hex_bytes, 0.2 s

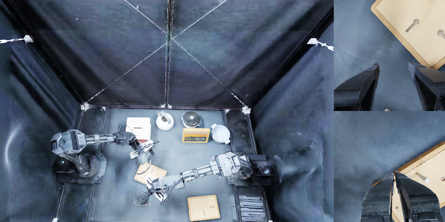R -64 1161 84, -33 94 -6, -63 -17 76, 0. L -75 1148 265, 44 85 -30, -85 28 -45, 39. Camera 1235, 2 89 45, 100 -2 0

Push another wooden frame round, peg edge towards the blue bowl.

809805800800800800FFF8027FA7FB7F98037FA602
